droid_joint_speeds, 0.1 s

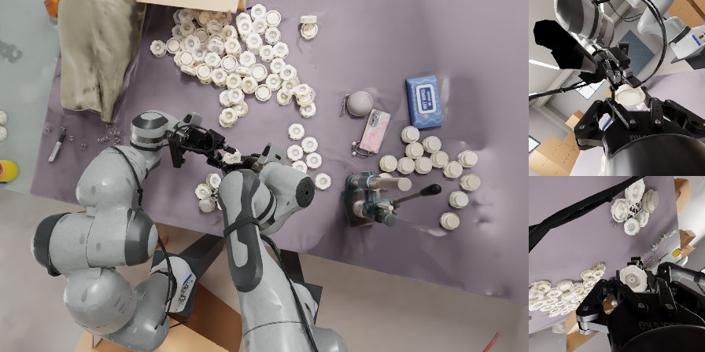R joints 34 4 -10 -134 69 144 -61, 493 63 212, 13 66 -74, -54 67 51, 60. L joints -9 43 21 -108 -82 59 23, 501 65 215, -25 -96 15, -66 5 -75, 63. Camera 469 -99 1025, 0 6 -100, 19 -98 -6

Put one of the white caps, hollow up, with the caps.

[0.00, 0.03, 0.01, 0.00, 0.18, 0.02, -0.20, 0.77, 0.00, 0.00, 0.00, 0.00, 0.00, 0.00, 0.00, 0.00]
